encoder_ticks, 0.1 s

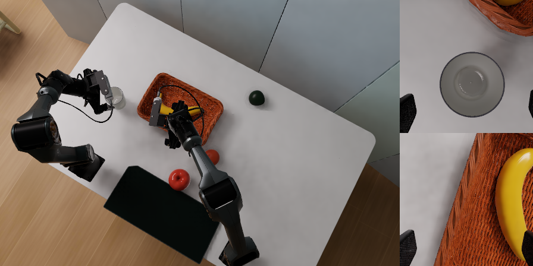R joints 58 125 -96 2 56 -54, 256 98 113, 4 20 -98, 94 33 11, 99. L joints 41 80 -35 -35 46 103, 233 366 127, 33 -30 -90, -66 -75 1, 99. Camera 34 -137 1391, 19 11 -98, 50 -86 0
2708,3466,954,2075,2683,1433,99,2510,2959,1647,1648,2577,3219,99

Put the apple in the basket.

2735,3391,1094,2058,2624,1548,100,2510,2959,1647,1648,2577,3219,100
